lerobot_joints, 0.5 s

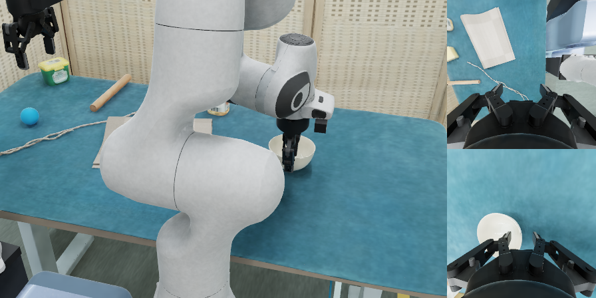R joints 1 15 -5 -145 12 170 26, 497 -299 62, 17 0 -98, -98 -8 -17, 50. L joints 0 -40 0 -154 0 113 46, 331 251 310, 0 1 -100, -100 1 0, 85. Camera -507 -474 739, 79 28 -54, 33 -94 0
{"right_j1.pos": 0.9, "right_j2.pos": 14.7, "right_j3.pos": -5.0, "right_j4.pos": -145.1, "right_j5.pos": 11.6, "right_j6.pos": 169.5, "right_j7.pos": 25.6, "right_grip.pos": 59, "left_j1.pos": 0.1, "left_j2.pos": -40.4, "left_j3.pos": 0.1, "left_j4.pos": -153.8, "left_j5.pos": 0.5, "left_j6.pos": 113.2, "left_j7.pos": 45.6, "left_grip.pos": 100}

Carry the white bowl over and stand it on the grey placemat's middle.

{"right_j1.pos": -0.5, "right_j2.pos": 15.6, "right_j3.pos": -3.4, "right_j4.pos": -144.6, "right_j5.pos": 12.9, "right_j6.pos": 169.8, "right_j7.pos": 24.4, "right_grip.pos": 0, "left_j1.pos": 0.1, "left_j2.pos": -40.4, "left_j3.pos": 0.1, "left_j4.pos": -153.8, "left_j5.pos": 0.5, "left_j6.pos": 113.2, "left_j7.pos": 45.6, "left_grip.pos": 100}
